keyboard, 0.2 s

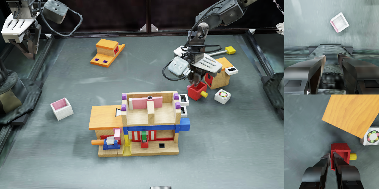R 156 544 611, 0 100 0, 70 1 -72, 3. L -306 376 559, 0 100 0, -1 0 -100, 20. Camera 586, -2 70 72, 100 3 0

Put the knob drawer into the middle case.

R> d4 r31 s5 x3 L> x1
